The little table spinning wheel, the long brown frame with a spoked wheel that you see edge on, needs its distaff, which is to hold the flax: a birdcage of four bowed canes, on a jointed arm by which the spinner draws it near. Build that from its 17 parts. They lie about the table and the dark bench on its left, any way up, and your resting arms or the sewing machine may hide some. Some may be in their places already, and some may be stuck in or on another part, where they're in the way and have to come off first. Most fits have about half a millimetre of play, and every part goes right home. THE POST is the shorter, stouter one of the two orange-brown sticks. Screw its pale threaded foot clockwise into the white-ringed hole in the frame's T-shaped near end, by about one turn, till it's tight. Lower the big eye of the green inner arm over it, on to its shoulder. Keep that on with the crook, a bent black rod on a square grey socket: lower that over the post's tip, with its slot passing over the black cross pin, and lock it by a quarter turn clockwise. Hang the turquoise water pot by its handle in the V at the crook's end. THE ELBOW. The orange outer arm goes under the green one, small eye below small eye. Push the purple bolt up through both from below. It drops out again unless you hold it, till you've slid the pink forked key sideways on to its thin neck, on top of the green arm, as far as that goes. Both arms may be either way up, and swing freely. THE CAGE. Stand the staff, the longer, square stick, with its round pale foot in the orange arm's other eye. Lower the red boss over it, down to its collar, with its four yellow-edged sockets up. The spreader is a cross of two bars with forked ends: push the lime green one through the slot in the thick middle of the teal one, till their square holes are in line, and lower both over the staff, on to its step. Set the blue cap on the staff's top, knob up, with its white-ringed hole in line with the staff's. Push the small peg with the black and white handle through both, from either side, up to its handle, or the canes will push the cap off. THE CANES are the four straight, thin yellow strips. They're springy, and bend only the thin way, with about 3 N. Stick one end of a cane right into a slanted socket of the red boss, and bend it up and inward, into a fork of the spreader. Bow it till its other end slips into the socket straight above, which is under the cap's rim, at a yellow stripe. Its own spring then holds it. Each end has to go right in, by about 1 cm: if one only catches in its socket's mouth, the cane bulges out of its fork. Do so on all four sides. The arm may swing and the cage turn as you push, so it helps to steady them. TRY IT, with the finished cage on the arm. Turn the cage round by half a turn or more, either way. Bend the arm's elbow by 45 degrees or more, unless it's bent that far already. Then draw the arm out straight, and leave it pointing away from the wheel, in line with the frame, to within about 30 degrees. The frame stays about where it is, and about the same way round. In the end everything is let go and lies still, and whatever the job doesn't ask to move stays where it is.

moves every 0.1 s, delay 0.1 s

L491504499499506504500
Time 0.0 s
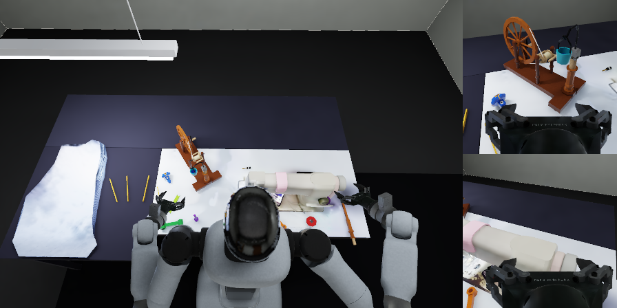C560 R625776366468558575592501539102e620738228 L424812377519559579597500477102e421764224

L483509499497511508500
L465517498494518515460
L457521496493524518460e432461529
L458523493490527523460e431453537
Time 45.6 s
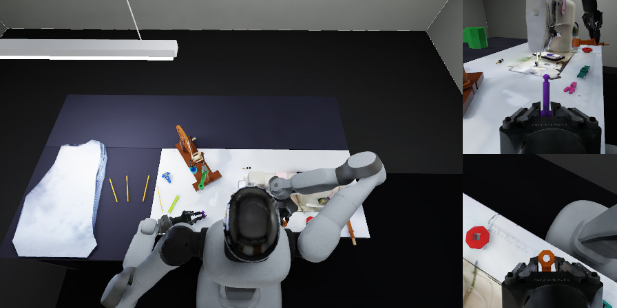C560 R563831339517593469413499450027e623710355 L466847361586535538542497409014e395774254

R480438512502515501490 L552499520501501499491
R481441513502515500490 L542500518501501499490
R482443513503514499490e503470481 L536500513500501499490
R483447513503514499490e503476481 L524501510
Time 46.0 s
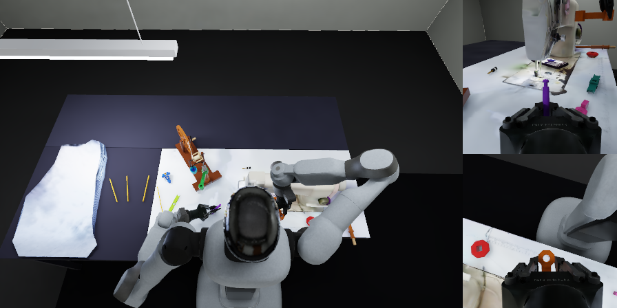C560 R556807342510593466404499471027e623693349 L485847370586534538541497409010e401783259

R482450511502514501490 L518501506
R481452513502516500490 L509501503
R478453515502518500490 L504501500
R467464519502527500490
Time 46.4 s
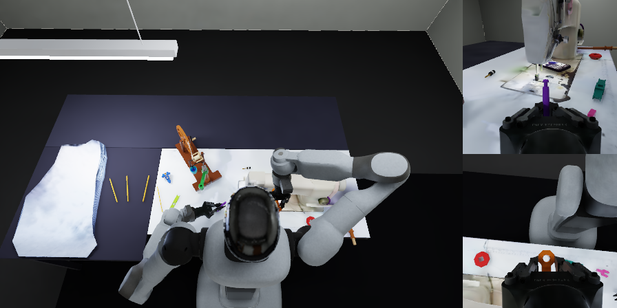C560 R548787345502594465400500492027e623683342 L490847373586533537541497409011e403787262

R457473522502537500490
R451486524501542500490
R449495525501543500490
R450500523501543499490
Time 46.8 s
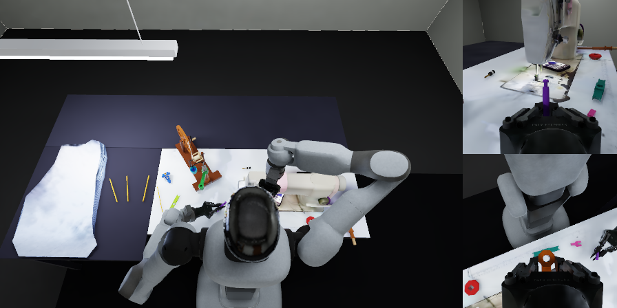C560 R528778353481594471415499552027e617676343 L491847373587533537540497409011e403787262

R451500522501542499490e487505519
R454507521500539499490e487511523
R455514517499536501490
R466524513500528500490
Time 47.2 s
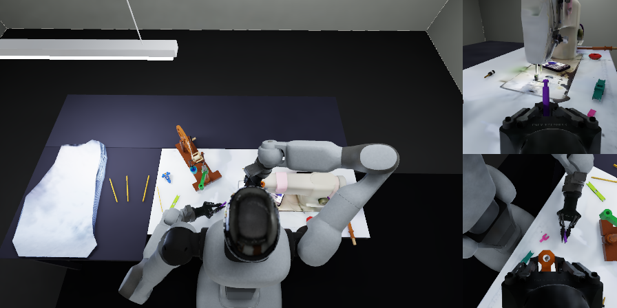C560 R511779360470594484453500588027e612677349 L491847373587533537540497409011e403787262

R474531508500521499490
R480535503499517499490e472503522
R484535504499514499490e472503520
R485537505499514499490
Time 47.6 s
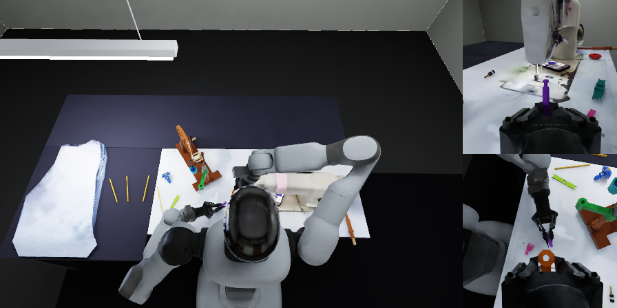C560 R500791364466594495483499598027e603681359 L491847373587533537540497409011e403787262

R482539506499516499490
R482540505499516499490
R482539505500515500490e465514522
R484534505500513500490e464506517
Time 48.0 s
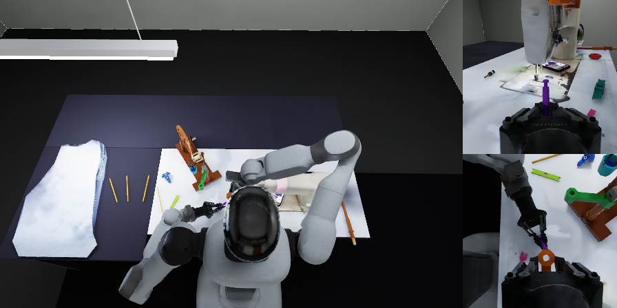C560 R491807366465594503508500600027e591689368 L491847373587533537540497409011e403787262

R489531506500511499490
R490523505500509499490
R493517502499507499490
R495508502500503500490e490502503
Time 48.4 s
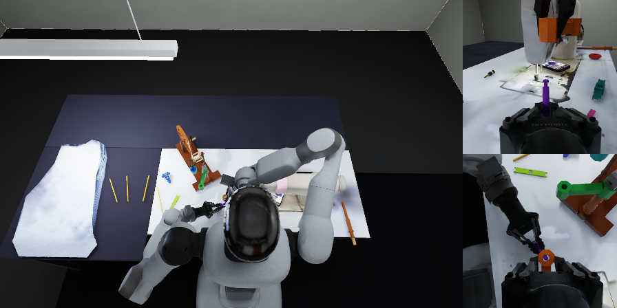C560 R488816368467594507520499598027e582692373 L491847373587533537540497409011e403787262

R498503502e495498500
hold
hold
hold
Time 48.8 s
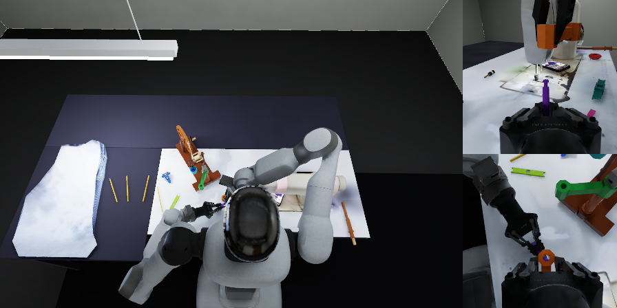C560 R487818368467594508522499598027e580693373 L491847373587533537540497409011e402786262

L493496499499500503490
L486491498498500507490
L471493499496500513490
L464494501496500516490
L460498501496500519490
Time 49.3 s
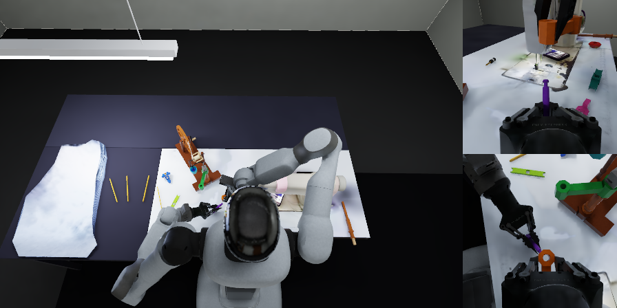C560 R487818368467594508522499598027e580693373 L482849370581548534541496409011e397780261

L460500499495500519490
L462500500495500518490
L463501500495500517490
L474503501497500513490
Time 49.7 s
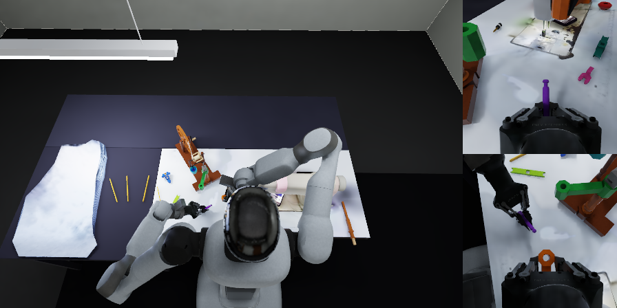C560 R487818368467594508522499598027e580693373 L463854368561574528543498410011e387770263

L482507501498500509490
L491507501499500505490
L496505503
L499501503501501500534
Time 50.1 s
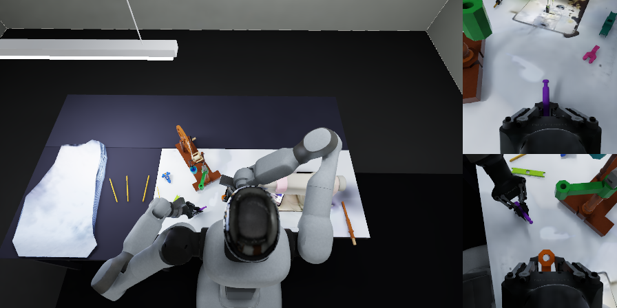C560 R487818368467594508522499598027e580693373 L457857367554580525543499410011e384768265

L500499503501500500534
L501498503501500500528
L501498501500500500511
L502498501
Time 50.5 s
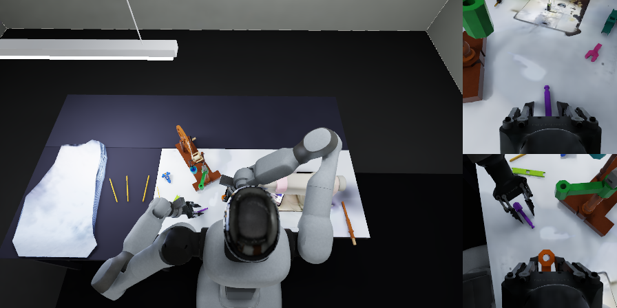C560 R487818368467594508522499598027e580693373 L457858368554580526543500410042e384768265

L502498500
L502498500
L501498501
L501498501
L501498501
L501498501
L500499501
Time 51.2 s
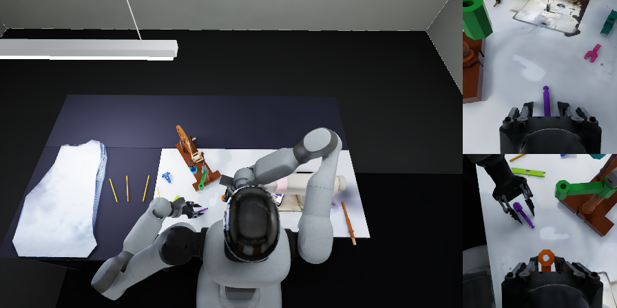C560 R487818368467594508522499598027e580693373 L457857368554580525543500410044e384767266

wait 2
L495491500500500502500
L491483498499500504500
L489474496497501507500
L488470494496500510500
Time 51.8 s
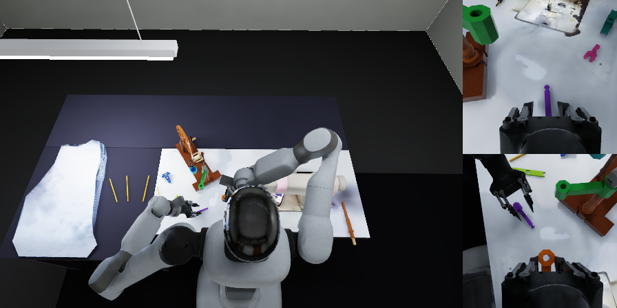C560 R487818368467594508522499598027e580693373 L454853367550583524543500410044e382764266

L492471497496500513500
L498476497495501514500
L500482499496502512500
L500488498497501510500e465386592
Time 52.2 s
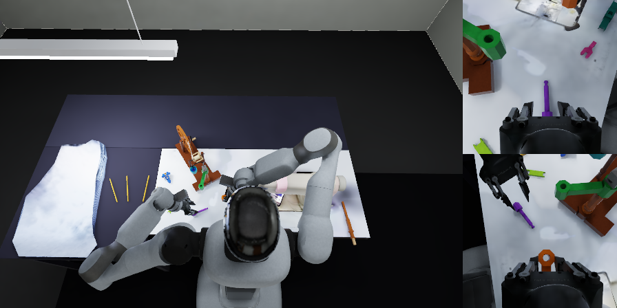C560 R487818368467594508522499598027e580693373 L451844366536591518544500410044e375751278

L494493494495501512500e487378602
L494492493495501512500e506412582
L494490495495502514500
L497487495494501515500
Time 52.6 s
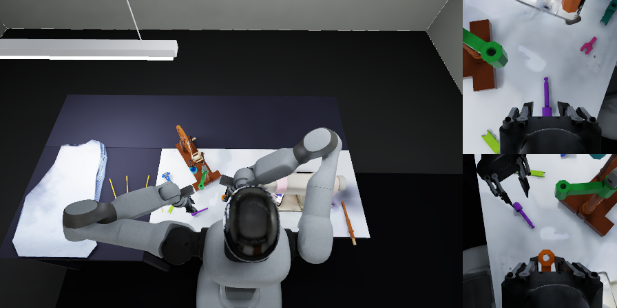C560 R487818368467594508522499598027e580693373 L449840365522597512544501410044e370712313

L497493498494501518500e558434588
L495501497493501520500e573446587
L494509497492501520500
L493513501493501520500
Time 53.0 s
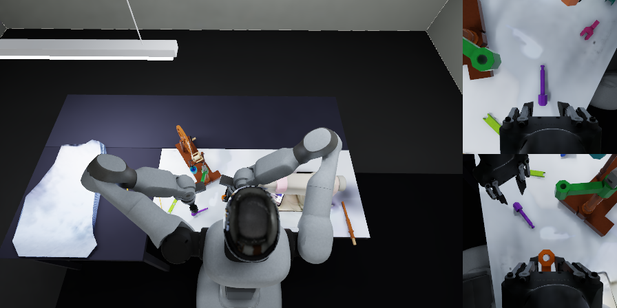C560 R487818368467594508522499598027e580693373 L447838362497600500544502410044e392690345

L494514501493501519500e590489558
L495513503494501517500e589494545
L495511505496500514500
L495509505497500511500
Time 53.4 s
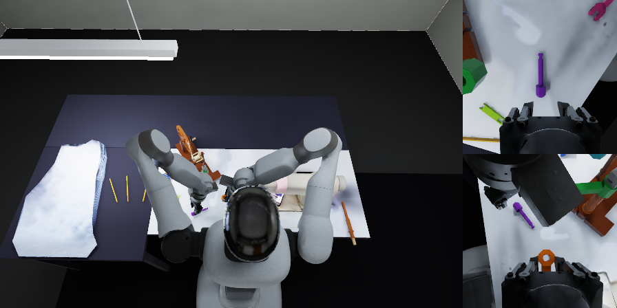C560 R487818368467594508522499598027e580693373 L444844360472595489543502410044e425685367

L498506504498500508500e548500511
L498504504499500506500e543498507
L497502503
L498501503
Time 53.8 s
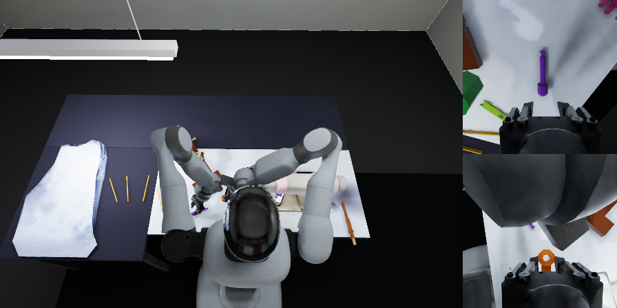C560 R487818368467594508522499598027e580693373 L443846360462591486543504410044e442686373

hold
hold
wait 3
L500508500
L501515501
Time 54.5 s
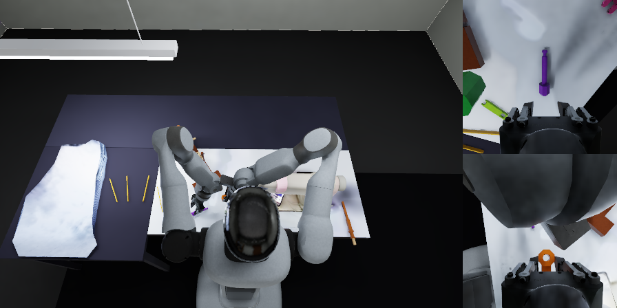C560 R487818368467594508522499598027e580693373 L443846361462591486543504410044e443687373

L500520501
L499522502e513517508
L496521500e511516507
L493518499
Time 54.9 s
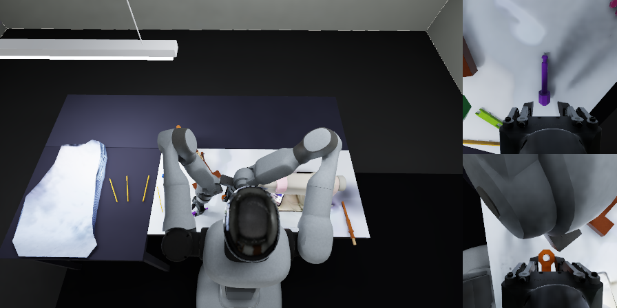C560 R487818368467594508522499598027e580693373 L443854360462591486543504410044e446693376

L494513499
L496509500
L498504501500500500460
L498501501500500500460
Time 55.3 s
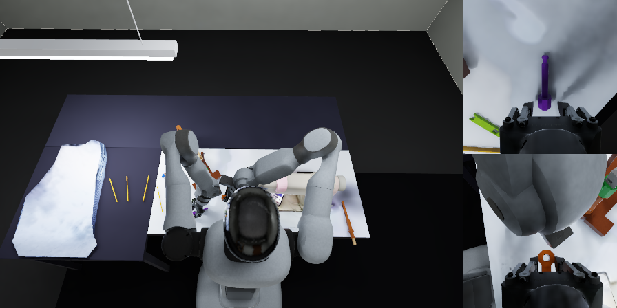C560 R487818368467594508522499598027e580693373 L441859360462591486543504410038e447698378

L500500501501500500467
L500500500501500500479
L500500500500500500479
L500500500500500500479
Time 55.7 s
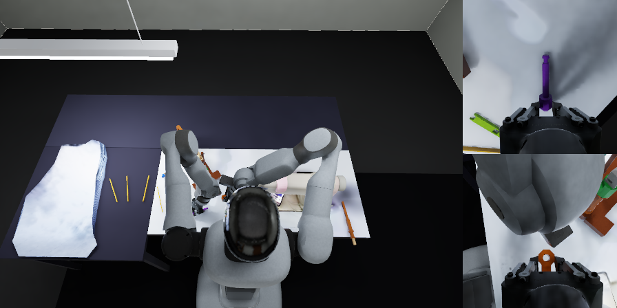C560 R487818368467594508522499598027e580693373 L441859360462591486543504410022e446698378

hold
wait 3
L497490503501499499490
L494481506502498499490
L487472514505497498490
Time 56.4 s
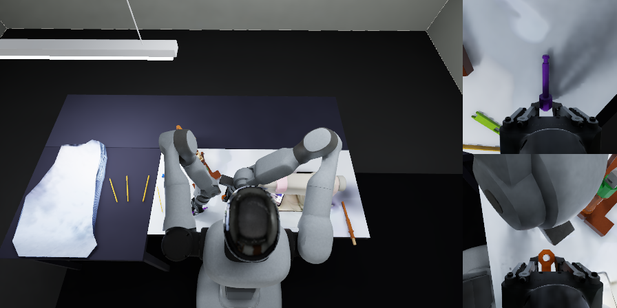C560 R487818368467594508522499598027e580693373 L440857361463592487544505411022e444695376

L482468519507496496490
L469472531512493494490
L461478540515491492490e461466472
L452481541518489491490e454471467
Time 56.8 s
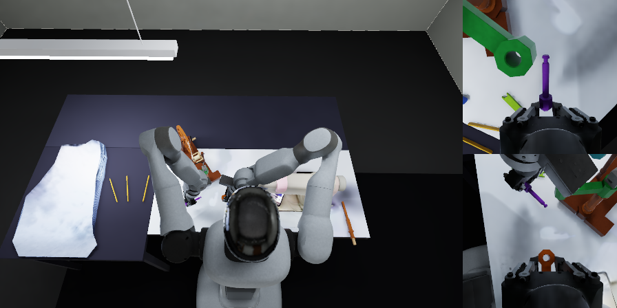C560 R487818368467594508522499598027e580693373 L429845375472596500553516417022e428680365

L448481542519488490490
L445484531520488485490
L445486527522489482490
L462500508521491478490e422515437
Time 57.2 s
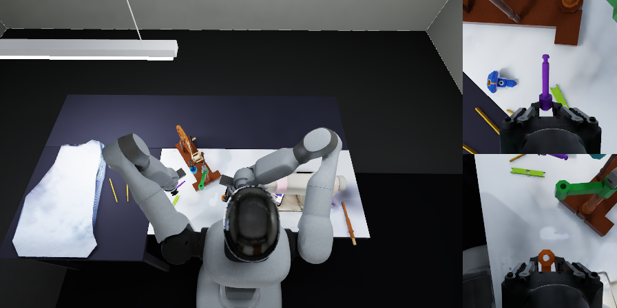C560 R487818368467594508522499598027e580693373 L408837390490596527569526433022e405676347

L481512497520495474490e427532442
L516524483516500472490
L537528482513504475490
L552525483510507478490
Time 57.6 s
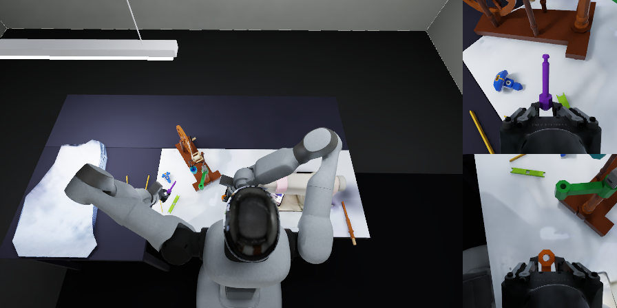C560 R487818368467594508522499598027e580693373 L412843388521585548577516438022e382687329

L552519488508508482490
L548512493506507486490
L542509494505506489490e478550458
L537506496505506490490e480554441
